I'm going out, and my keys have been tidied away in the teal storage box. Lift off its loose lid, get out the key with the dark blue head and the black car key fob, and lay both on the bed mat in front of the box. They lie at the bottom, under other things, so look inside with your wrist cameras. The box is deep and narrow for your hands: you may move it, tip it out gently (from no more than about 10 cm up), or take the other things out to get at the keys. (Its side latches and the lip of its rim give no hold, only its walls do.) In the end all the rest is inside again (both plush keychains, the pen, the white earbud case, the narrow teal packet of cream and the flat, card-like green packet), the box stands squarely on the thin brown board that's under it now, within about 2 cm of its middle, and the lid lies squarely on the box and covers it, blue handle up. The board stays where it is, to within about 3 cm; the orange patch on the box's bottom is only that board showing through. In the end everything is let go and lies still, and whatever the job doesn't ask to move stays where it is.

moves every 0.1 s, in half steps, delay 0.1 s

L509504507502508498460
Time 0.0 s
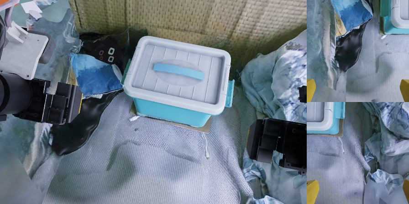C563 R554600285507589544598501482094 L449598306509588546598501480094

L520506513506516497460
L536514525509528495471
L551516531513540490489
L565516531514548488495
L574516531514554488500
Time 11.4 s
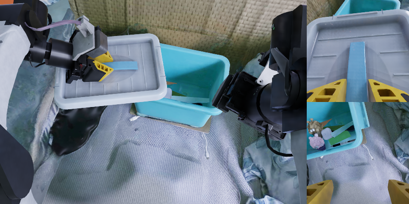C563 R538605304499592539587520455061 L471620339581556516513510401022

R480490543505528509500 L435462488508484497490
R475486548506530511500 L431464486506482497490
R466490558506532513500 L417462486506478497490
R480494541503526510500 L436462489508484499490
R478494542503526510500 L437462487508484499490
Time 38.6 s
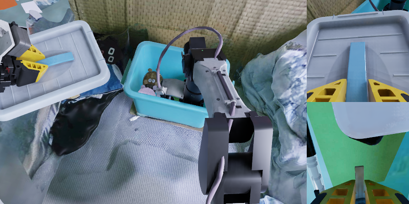C563 R525673337498600503525497597008 L438611335573555541541512410022

R480498517505502505500
R481498511503500506500
R481498509503500506500
R481498507503500508500
R481498507503500508500
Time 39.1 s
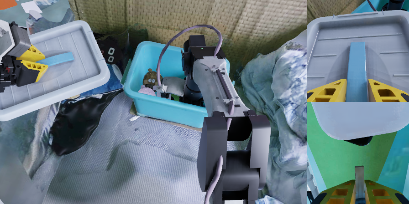C563 R525673338499600504526497596008 L438611335573555541541512410022

R481498507503500508500
R483498507503500506500
R487498506
R487498506
R488498504
R488498502
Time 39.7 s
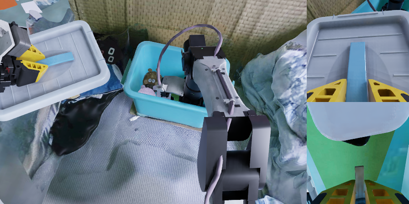C563 R525673339498600505527496596008 L438611335573555541541512410022

R490498501
R490498500
R492498499
R492498499
R494498499
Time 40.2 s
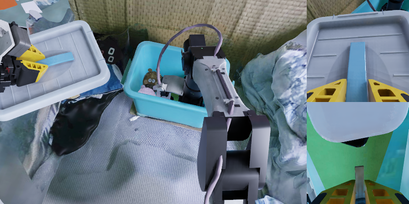C563 R525673339498600506527495596008 L438611335573555541541512410022

R493498497
R495498497
R497498496
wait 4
R498482498
R496464499
R496450503
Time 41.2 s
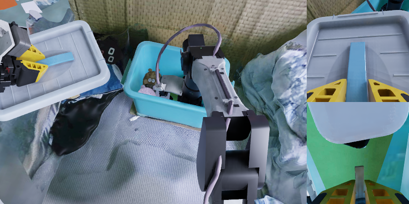C563 R523673338496600504526497596008 L438611335573555541541512410022

R506438515508502497500
R519450517507504495500
R525462516509504495500
R524474515507504495500
R526480510505504493500
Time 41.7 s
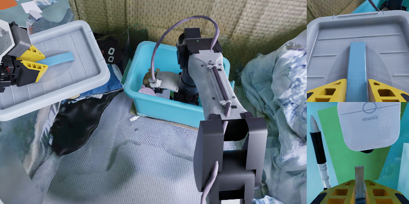C563 R520667338493600503525499597008 L438611335573555541541512410022

R526480510507504493500
R526480512507504493500
R524482509505504493500
R519482507505504493500
R517486507505504495500
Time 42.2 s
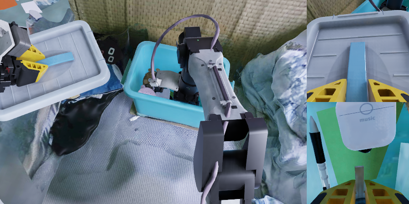C563 R520666339494600504525498597008 L438611335573555541541512410022

R515488504
R512488502
R508488501
R504488501
R500488502
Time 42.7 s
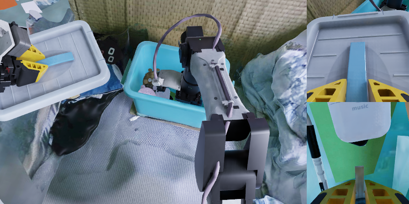C563 R522666339496600504526497596008 L438611335573555541541512410022

R498490500
R498490502
R498490500
R498496498
hold
hold
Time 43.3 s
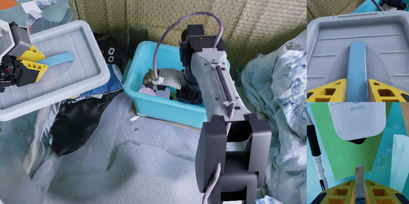C563 R522665339496600506526496596008 L438611335573555541541512410022

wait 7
R500476498
R499452496
R498406500506498499500
R497372507514496500500
R493356493518496499500
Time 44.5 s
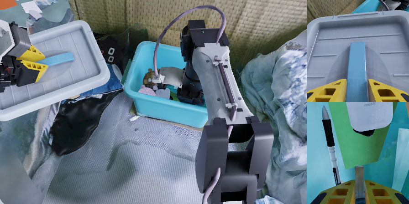C563 R522657336496600501526500596008 L438611335573555541541512410022

R489352481522494499500
R480368450518494497500
R475388431516494498500
R469438416508494499500
R471484413
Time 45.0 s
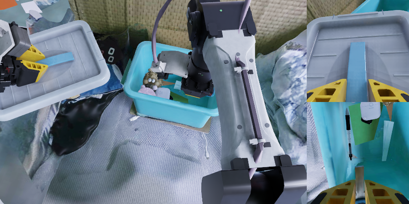C563 R521628326497599513525489596008 L438611335573555541541512410022

R473514417498496498500
R479524444496498499500
R480536450
R481550452498498498500
R480564436496496499500
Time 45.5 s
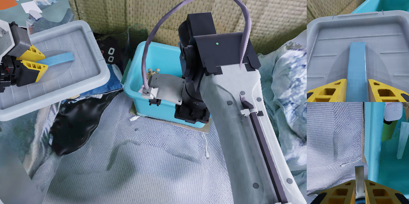C563 R517628311497599514523487596008 L438611335573555541541512410022

R483548454
R486554462
R485568468
R486584458493498497500
R489566465493498497500
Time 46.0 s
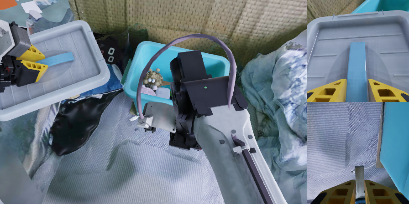C563 R515640301496599515522486597008 L438611335573555541541512410022

R490566473494498499500
R490574477
R490588471
R490572473494496499500
R490568477494496499500
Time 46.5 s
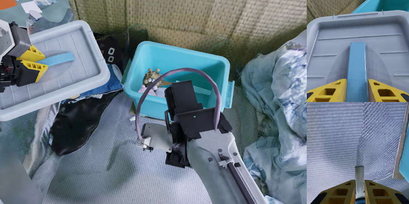C563 R514654296497599514522487597008 L438611335573555541541512410022

R492566485
R491570483
R493566483493498497500
R494560485491498497500
R496558486490498498500
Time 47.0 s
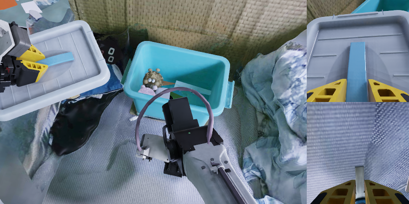C563 R513663294496599516521485597008 L438611335573555541541512410022

R496556488490498498500
R496554486490498498500
R496550486490498498500
R496548486490498498500
R496548488490498498500
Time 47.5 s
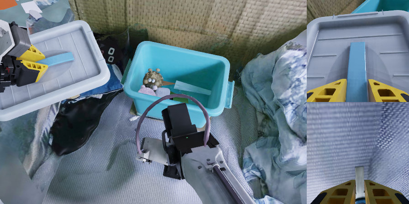C563 R513668294496599517521485597008 L438611335573555541541512410022

R496548486490498498500
R496542486490498498500
R496536486490498498500
R496532488490498498500
R496532488490498498500
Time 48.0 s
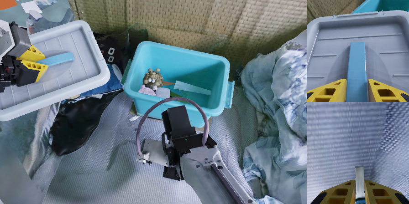C563 R513671294496599516521485597008 L438611335573555541541512410022

R496524488491498497500
R497512494
R500504500
hold
hold
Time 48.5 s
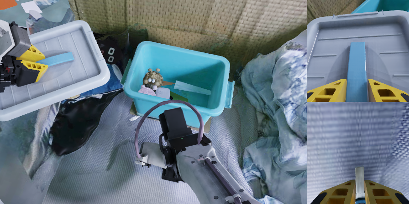C563 R513674292497599512520489597008 L438611335573555541541512410022

hold
hold
hold
R500500500500500500540
R500500500500500500540
R500500500500500500536
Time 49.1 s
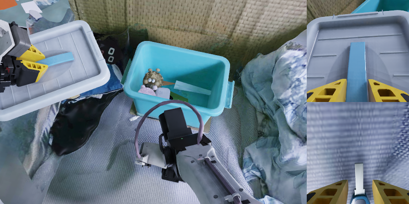C563 R513675292497599512520489597036 L438611335573555541541512410022

R500500500500500500516
R500500500500500500508
hold
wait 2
R500476498
R500454498
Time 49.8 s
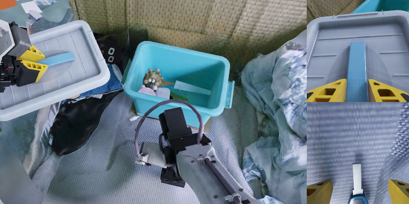C563 R513675292498599512520489597062 L438611335573555541541512410022

R497408507
R492366528515500504500
R490336538521500505500
R489334536521500505500
R491338532519500505500
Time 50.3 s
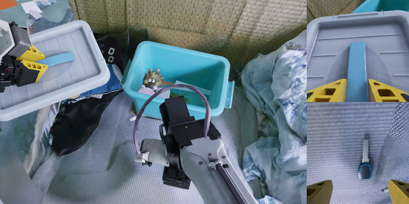C563 R514658289500600505520496598062 L438611335573555541541512410022

R490342530517500506500
R489346546515500508500
R487350563514498512500
R484394583512496514500
R483440590507496517500
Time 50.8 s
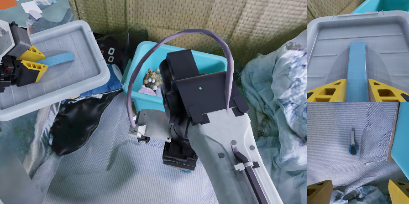C563 R512628295498600509520492598062 L438611335573555541541512410022

R485464587503494518500
R489472558502494516500
R485478561507494517500
R484480569509494519500
R483486588511494523500
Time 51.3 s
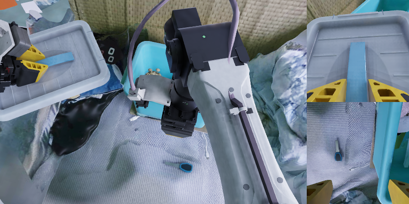C563 R510623310491599509519493598062 L438611335573555541541512410022

R489492560507494517500
R487496561509494519500
R484494569513492522500
R485498585516494524500
R489498562513494520500
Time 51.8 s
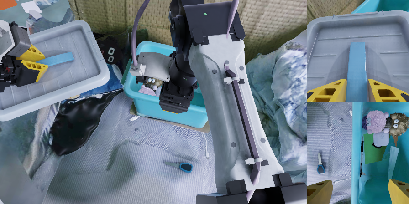C563 R508625324482597513519490598062 L438611335573555541541512410022

R491508560513494520500
R494512566515494522500
R496522580516494524500
R498518553509494517500
R497532537502494514500
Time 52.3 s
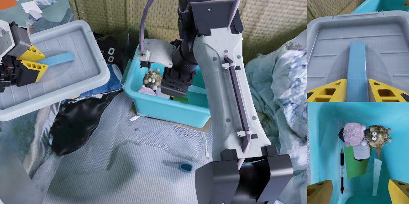C563 R508632338472594519519486597062 L438611335573555541541512410022

R495540531500494512500
R497554535498494512500
R500542524498496510500
R499544518497496507500
R496546515497496507500
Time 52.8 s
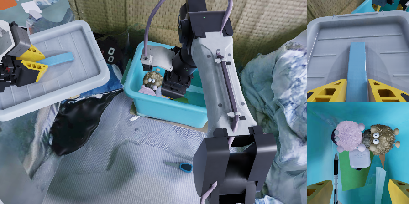C563 R507644342468594513518492598062 L438611335573555541541512410022

R495568509491496505500
R496562503488496504500
R495566497488496504500
R496558499492496503500
R494554499494496503500
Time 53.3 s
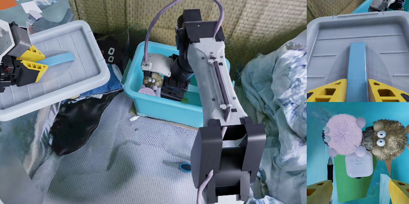C563 R507655344468594508517497598062 L438611335573555541541512410022

R493554497494496503500
R493546497494496503500
R493538497496494503500
R494532499498494502500
R493528497498494502500
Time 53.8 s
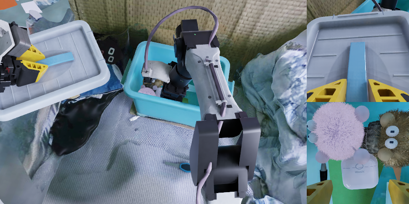C563 R507663344468595506517499599062 L438611335573555541541512410022

R495526497
R496526499
R496528499
R495526497
R495520497
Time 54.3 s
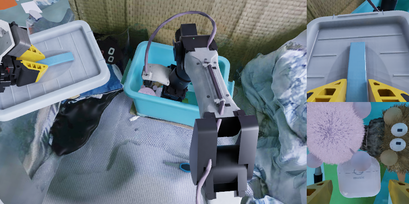C563 R507667344468595506517499599062 L438611335573555541541512410022

R495514497
R496508499
R496508499
R496508499
R496508499
R496508499
R496506499
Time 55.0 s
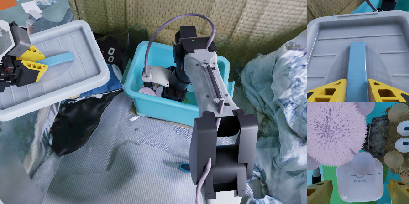C563 R507669344469595505516500599062 L438611335573555541541512410022

R496502499
hold
hold
hold
hold
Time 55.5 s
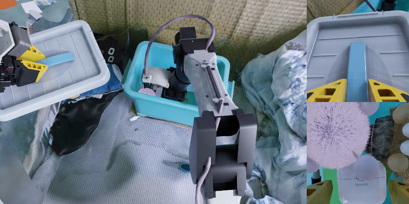C563 R506669343468594504515501599062 L438611335573555541541512410022

hold
R500498500500500500475
R500498500500500500475
R500498500500500500488
R500498500500500500493
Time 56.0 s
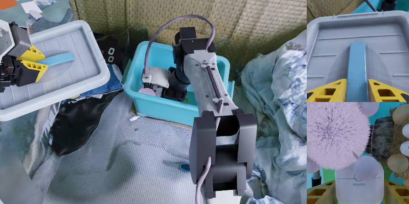C563 R506669343467594504515501599044 L438611335573555541541512410022

R500498500500500500493
R500498500500500500493
R517490495500502498490
R533480491501504494490
R554482482500506490504
R574482479502508486500
R584484481503510481490
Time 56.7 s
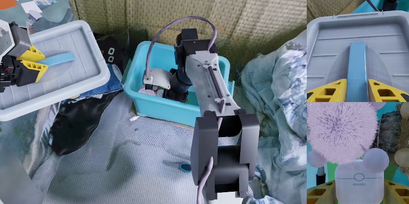C563 R508669341467594503515502599044 L438611335573555541541512410022

R571482491504508483490
R564488492503508481504
R558490493503508481500
R559494491503508481490
R561496491503508481490
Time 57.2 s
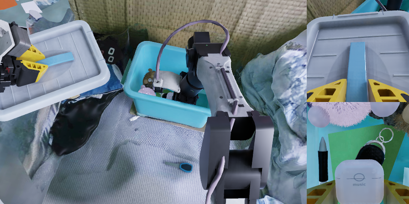C563 R515669339470595504518502598044 L438611335573555541541512410022

R556496494501508482504
R550502495501506482500
R546506495501506482500
R546512495501506482490
R546518495499506482490
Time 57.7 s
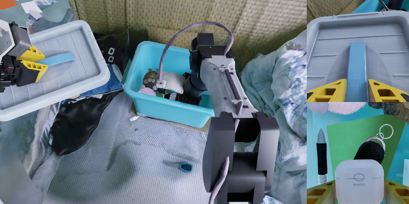C563 R517669339471595506519500598044 L438611335573555541541512410022

R548520495499506482504
R548520495497506482500
R545520493497506482490
R548520495497506482490
R548520495497506482504
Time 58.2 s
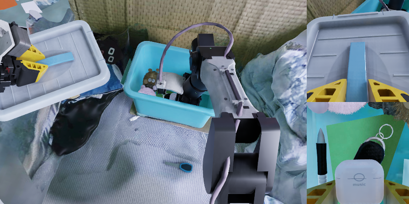C563 R517669339471595507519499598044 L438611335573555541541512410022

R548520495497506482500
R548520495497506482490
R546520495497506482490
R548520495497506482504
R548520495497506482500
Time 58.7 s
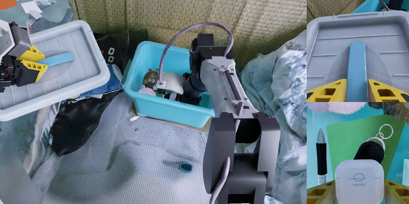C563 R517669339471595507519499598044 L438611335573555541541512410022

R546520495497506482490
R548520495497506482490
R548520495497506482504
R548520495497506482500
R500500500500500500490
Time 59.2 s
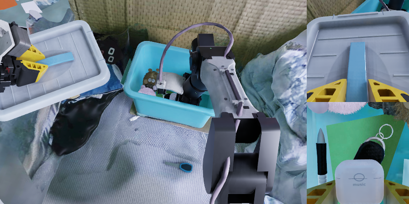C563 R517669339471595507519499598044 L438611335573555541541512410022

hold
R502500502500500500504
R504502501
R508488501499500496490
R514476500499502494490
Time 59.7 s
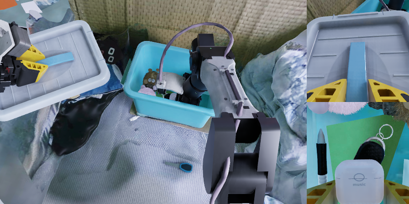C563 R517669339470595507519499598044 L438611335573555541541512410022

R527476502500502488504
R540478512506504483500
R551484515505504479490
R555486514505506479490
R549484515506504483504
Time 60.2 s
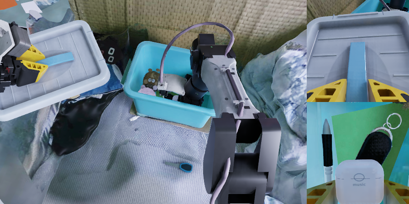C563 R520669337475597503520502598044 L438611335573555541541512410022

R537494515506504487500
R526498514507502491490
R522504511505502491490
R522510511505502491504
R519516505501502494500
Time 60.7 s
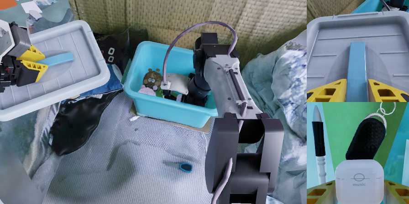C563 R522669338479598505520500598044 L438611335573555541541512410022

R518522501499502494490
R518522499499504494490
R520522499499504492504
R519522495497504492500
R519522495497504492490
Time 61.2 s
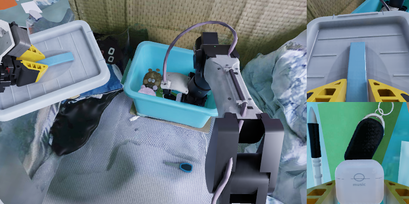C563 R522669339478597507520498598044 L438611335573555541541512410022

R519522493497504492490
R519522493497504492504
R519522493495504493500
R519522493495504491490
R519522495495504491490
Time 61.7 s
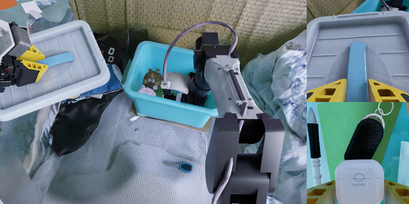C563 R522669339478597507520497598044 L438611335573555541541512410022

R519522495495504491504
R519520495497504492500
R519520495497502492490
R519522493495504493490
R519522493495504493504
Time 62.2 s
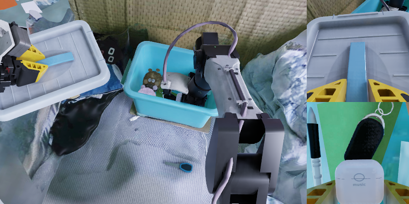C563 R522669339478597507520497598044 L438611335573555541541512410022

R512514498497502494514
R504504501500500498506
R500484502
R497460505
R488452512504508499500
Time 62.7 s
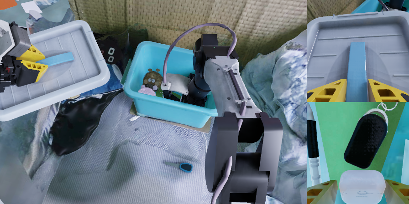C563 R523670338479598505520500598051 L438611335573555541541512410022

R480446525508514501500
R472458527508524501500
R461468526506530501500
R455474525504536501500
R456476529504538499500
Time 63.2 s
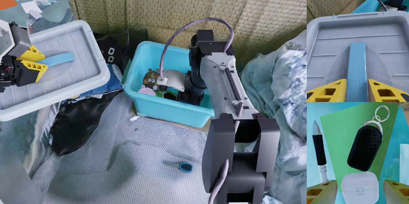C563 R519667339479598505529501596051 L438611335573555541541512410022

R460478530504540499500
R462484532504540499500
R474496526504532499500
R483504523504524499500
R493510517504516499500
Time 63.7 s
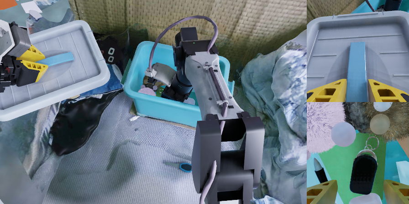C563 R512668342480598509547502588051 L438611335573555541541512410022

R498512512504510497500
R497516505502506498500
R498512498
R498514498
R498514500
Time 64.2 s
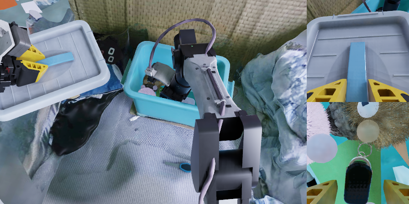C563 R511670343480597512551500586051 L438611335573555541541512410022

R498516500
R498516498
R498512500
R498508500
R498504500
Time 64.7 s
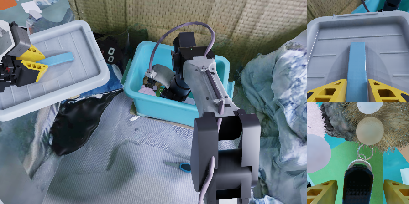C563 R511672343480597512551500586051 L438611335573555541541512410022

hold
hold
hold
hold
hold
hold
